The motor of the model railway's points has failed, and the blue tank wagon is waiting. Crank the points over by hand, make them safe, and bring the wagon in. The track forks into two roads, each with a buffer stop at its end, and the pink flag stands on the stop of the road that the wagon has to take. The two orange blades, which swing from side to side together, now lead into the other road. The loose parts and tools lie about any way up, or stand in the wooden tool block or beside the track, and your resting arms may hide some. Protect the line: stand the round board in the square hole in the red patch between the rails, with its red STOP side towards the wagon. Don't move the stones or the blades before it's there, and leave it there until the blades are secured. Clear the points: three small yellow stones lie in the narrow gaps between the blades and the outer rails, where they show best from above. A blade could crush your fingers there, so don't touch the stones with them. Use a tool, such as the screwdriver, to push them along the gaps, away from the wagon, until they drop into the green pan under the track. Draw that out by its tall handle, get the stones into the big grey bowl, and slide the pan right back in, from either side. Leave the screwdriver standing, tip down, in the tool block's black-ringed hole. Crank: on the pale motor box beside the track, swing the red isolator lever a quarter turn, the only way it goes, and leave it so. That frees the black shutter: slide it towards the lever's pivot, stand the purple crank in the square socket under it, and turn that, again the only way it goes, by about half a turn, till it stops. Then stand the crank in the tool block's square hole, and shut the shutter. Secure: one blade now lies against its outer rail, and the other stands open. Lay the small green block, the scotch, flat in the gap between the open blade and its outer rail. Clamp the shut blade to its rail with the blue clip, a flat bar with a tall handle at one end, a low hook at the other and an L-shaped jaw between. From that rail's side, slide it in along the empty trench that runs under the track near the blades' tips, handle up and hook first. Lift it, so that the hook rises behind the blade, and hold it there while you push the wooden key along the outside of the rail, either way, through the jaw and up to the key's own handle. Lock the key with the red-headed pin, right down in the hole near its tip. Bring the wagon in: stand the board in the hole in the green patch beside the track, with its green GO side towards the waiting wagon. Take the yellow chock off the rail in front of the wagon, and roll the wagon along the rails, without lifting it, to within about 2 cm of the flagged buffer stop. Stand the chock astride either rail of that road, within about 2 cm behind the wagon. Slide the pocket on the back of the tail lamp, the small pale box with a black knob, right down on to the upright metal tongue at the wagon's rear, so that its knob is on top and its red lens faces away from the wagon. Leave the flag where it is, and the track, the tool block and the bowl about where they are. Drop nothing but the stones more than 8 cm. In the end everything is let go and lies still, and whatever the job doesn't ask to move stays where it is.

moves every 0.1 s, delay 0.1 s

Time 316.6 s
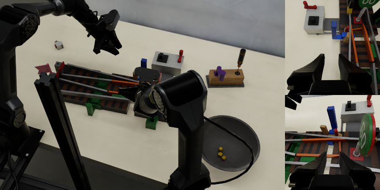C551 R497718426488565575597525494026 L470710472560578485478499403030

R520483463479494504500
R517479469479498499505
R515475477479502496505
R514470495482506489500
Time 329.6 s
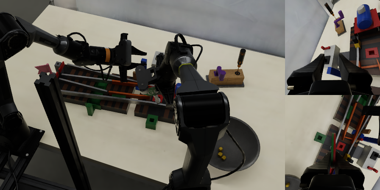C551 R508700414478595521485475596006 L495702450589539523495559419030

L503505467490520497505
L502511467489520500500
L501513468488520501500
L501513469488519502500
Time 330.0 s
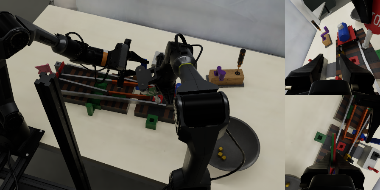C551 R508700414478595521484475596006 L496703440593538501479552417034

L501512470488519503500
L501512472489518504500
L501512476491516505500
L501511481492513505500
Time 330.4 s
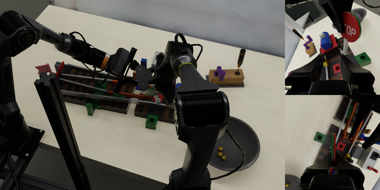C551 R508700414478595521484475596006 L497706429588539474457542420034

L503510486494510504500
L504509490495507503500
L505508492496506503500
L505507493497506502500
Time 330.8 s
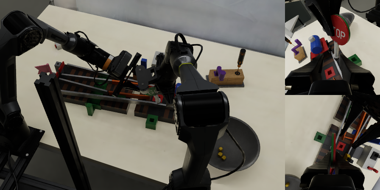C551 R508700414478595521484475596006 L498708426584541464449538423034

L505507493497505502500
L505507493497505502500
L505507493496505503500
L503506495497503502500
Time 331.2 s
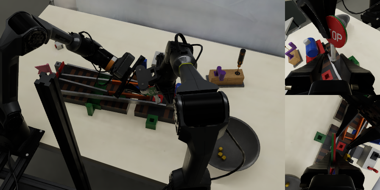C551 R508700414478595521484475596006 L500709423581541458443536426034

L502505498497501502500
L501504500
L501504501
L501504501
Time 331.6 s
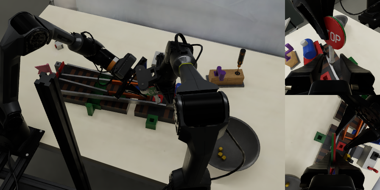C551 R508700414478595521484475596006 L500710422580541456441535427034

L501503501
L501503501
hold
hold
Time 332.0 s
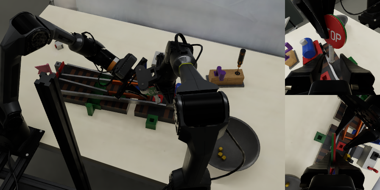C551 R508700414478595521484475596006 L501711423579541455441533426034

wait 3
L505502497
L510504495501500499500
L512506494
L510504498
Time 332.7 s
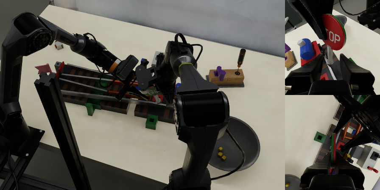C551 R508700414478595521484475596006 L503712420579541454440532427034

L509503500
L509503501
L509504500
L508504501
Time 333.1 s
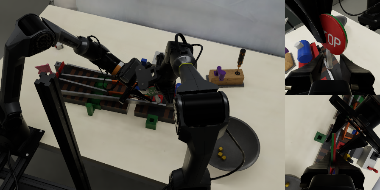C551 R508700414478595521484475596006 L505713419579541454440532427034

L508504501
L508503501
L507502502502498499489
L504502503502498499489
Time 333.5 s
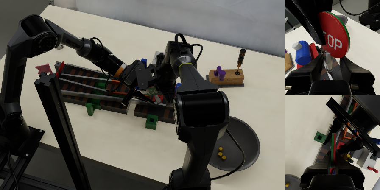C551 R508700414478595521484475596006 L507714418579541454440532427032

L503501503502498499494
L502501503
L502501503
L501501503
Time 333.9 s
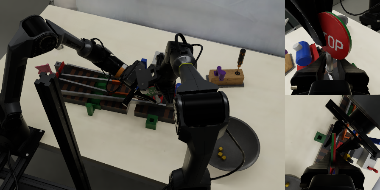C551 R508700414478595521484475596006 L507714418579540454441533427023

L501501503501499500494
L500501501500500500494
hold
hold
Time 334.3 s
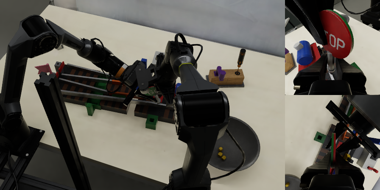C551 R508700414478595521484475596006 L507714419580541455441534426018

hold
hold
L500500500500500500483
L500500500500500500483
L500500500500500500490
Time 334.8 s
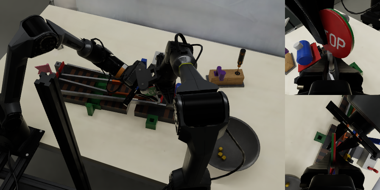C551 R508700414478595521484475596006 L507714419580541455441534426012

L500500500500500500490
L500500500500500500490
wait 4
R500500500500500500516
R500500499500500500516
R500500499500500500511
hold
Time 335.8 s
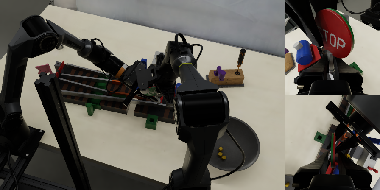C551 R508700414478595521484475596020 L507714419580541455441534426012

hold
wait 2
R501492497
R503483495
R504477494
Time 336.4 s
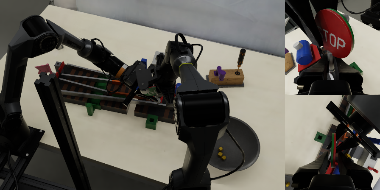C551 R509700414478595520484476596020 L507714419580541455441534426012

R505474494
R509472494504504501500
R513469495507508502500
R517480502503513504500
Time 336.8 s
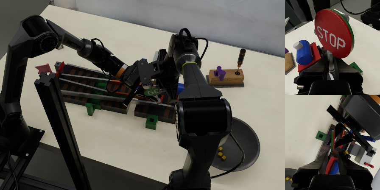C551 R511691412477595523486473595020 L507714419580541455441534426012

R518493508497516505500
R515508516491516506507
R512519522487516507507
R509526527487513507505
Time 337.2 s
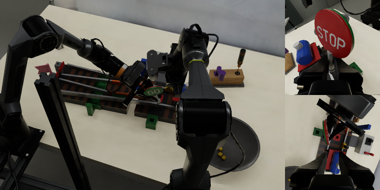C551 R517689415477594524503476597025 L507714419580541455441534426012

R507529529487511507500
R505525526490509505500
R503525527491507504500
R502524529493506504500
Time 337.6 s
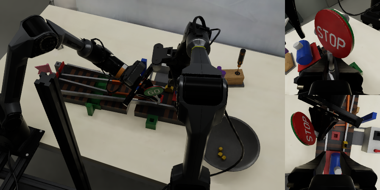C551 R520699426474595514517491598029 L507714419580541455441534426012

R501523528494505504500
R500516519495504503500
R499513515496503502500
R499512513497502501500
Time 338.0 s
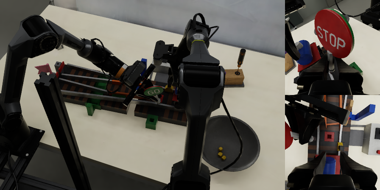C551 R520706434471595510521496598029 L507714419580541455441534426012

R499513512497501501500
R498512510498501501500
R497510509498501501500
R497508508
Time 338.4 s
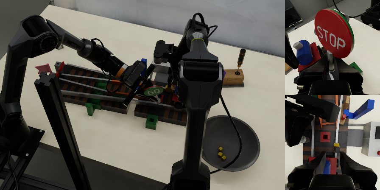C551 R521710437471595508522499597029 L507714419580541455441534426012

R497507507
R496506506498500502500
R496506507
R496505505
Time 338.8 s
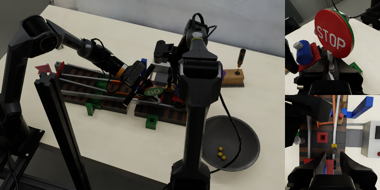C551 R521712440470595507523500597029 L507714419580541455441534426012

R497504502
R497502501
R497501500
R497500500
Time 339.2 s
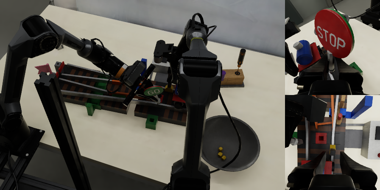C551 R520713440470595506523501597029 L507714419580541455441534426012

R497501500
R498501500
R498500500
hold
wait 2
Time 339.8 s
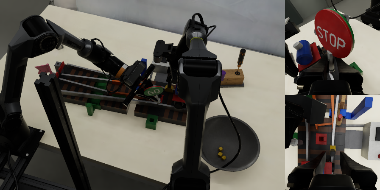C551 R520713440470595506523501597029 L507714419580541455441534426012

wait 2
L498500500498492500490
L496500499495485500490
L495500497493480500490
L496500496492478500490
